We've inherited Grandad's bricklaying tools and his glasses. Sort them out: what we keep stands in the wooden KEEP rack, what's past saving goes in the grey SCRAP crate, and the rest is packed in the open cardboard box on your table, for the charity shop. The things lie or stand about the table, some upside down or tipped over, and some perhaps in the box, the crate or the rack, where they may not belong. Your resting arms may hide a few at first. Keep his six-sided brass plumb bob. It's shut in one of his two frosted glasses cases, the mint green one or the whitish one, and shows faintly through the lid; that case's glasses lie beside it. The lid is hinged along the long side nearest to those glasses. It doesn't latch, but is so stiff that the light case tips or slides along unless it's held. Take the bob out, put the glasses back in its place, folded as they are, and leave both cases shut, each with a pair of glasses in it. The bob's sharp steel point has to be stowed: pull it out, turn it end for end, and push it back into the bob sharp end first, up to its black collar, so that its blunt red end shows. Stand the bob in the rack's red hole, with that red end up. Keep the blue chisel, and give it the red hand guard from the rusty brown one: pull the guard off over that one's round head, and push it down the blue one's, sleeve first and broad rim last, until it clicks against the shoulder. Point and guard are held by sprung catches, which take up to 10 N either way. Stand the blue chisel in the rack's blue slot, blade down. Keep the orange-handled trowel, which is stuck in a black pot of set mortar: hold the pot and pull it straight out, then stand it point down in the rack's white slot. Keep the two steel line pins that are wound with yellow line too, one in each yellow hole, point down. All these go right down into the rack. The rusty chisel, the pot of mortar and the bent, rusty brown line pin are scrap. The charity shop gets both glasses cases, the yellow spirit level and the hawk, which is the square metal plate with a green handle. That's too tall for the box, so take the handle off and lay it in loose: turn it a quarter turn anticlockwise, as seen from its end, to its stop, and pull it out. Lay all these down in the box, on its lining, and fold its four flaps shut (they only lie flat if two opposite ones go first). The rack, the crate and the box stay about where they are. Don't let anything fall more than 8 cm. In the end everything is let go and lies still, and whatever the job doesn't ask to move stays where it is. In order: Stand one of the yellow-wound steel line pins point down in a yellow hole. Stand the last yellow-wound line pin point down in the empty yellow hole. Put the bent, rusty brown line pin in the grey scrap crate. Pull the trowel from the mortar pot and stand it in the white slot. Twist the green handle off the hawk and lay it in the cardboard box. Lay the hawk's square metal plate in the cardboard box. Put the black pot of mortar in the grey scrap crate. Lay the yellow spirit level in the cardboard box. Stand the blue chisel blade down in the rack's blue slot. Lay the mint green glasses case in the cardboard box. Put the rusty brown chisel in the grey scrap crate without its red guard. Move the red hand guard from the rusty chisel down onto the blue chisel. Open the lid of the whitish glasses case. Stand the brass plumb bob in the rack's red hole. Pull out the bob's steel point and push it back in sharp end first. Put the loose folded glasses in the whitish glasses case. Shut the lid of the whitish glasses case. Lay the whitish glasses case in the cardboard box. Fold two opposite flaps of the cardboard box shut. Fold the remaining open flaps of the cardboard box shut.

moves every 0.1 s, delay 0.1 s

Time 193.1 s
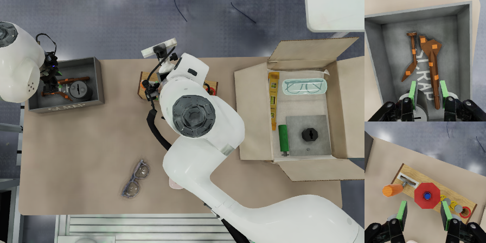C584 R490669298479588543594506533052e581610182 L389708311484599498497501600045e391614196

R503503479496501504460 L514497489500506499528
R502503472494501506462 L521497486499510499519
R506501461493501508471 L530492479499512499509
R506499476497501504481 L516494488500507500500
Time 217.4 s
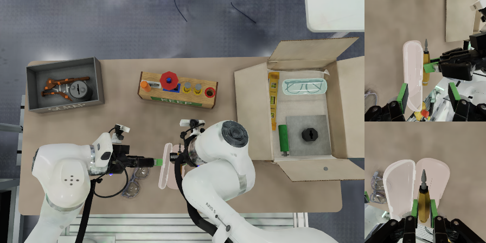C584 R497711239460589480592540497021e586600166 L480699239582557496557418497068e411594146

R510490521514491508490
R510491522514492508490
R510491519512493507490 L510496510500500501460
R507491515511493506490 L521492520500500501460
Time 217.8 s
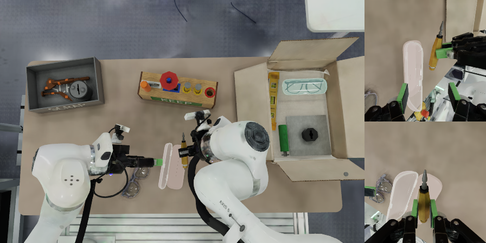C584 R502706248452588492586548518021e588599163 L481699240582557496557418497067e411594147

R506493513509494506490 L525491525500500502460
R508492518511493506490 L517495518501501509469
R509490521514491507490 L511497512503501516480
R510489523515491508490 L513494511504500519490
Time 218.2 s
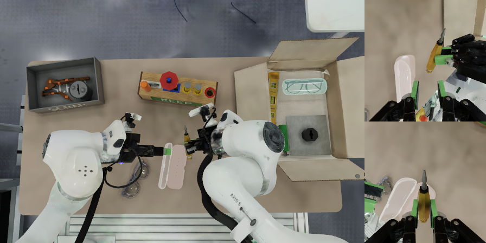C584 R505703255445584500578551536021e590598162 L488696248577564496564423495030e410594153

R510490521514491509490 L513496511505500519500
R510489522514491508490 L511496514506500518500
R509489522514491508490 L513496515506500517500
R508489523514491508490 L514496516508500517500
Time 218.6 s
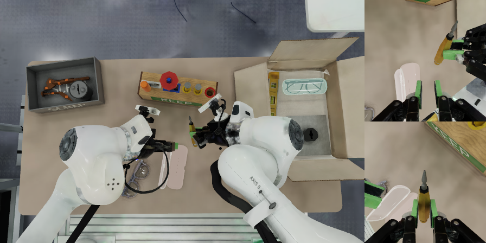C584 R510699265436576509566549557021e592598162 L494694253557582501582444489024e411595154

R509490523514491509490 L515495517509499516500
R510490524514491509490 L517494517512498514500
R509489523514491509490 L516494517513499513500
R508489523514491508490 L516494517515498511500
